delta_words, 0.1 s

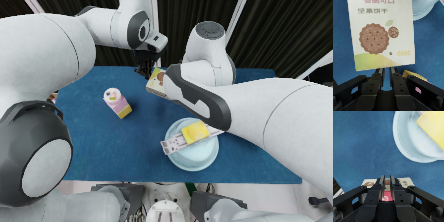R 77 653 348, -7 100 4, -42 1 -91, 10. L -79 645 416, 5 98 -22, -45 -17 -88, 10. Camera 858, -1 93 37, 100 1 0

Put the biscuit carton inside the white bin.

R right 57 up 15 near 24 tipaway 1 cw 1 tipleft 3 open 1 L right 101 up 6 near 32 tipnear 2 tipright 1 open 1
